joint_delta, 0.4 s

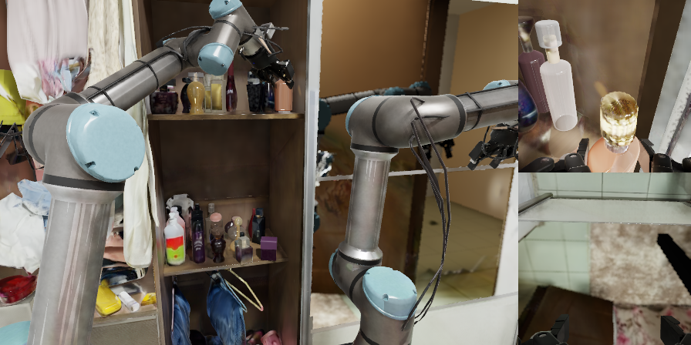R joints 0 -86 77 -81 -61 -91, 265 -899 417, 48 0 -88, -2 100 -1, 88. L joints -134 -107 -45 -64 82 -174, 417 -252 684, 48 -66 -58, -81 -59 0, 52. Camera -554 53 634, 95 -22 -22, -23 -97 0

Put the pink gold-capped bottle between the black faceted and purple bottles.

L500524471508489503460
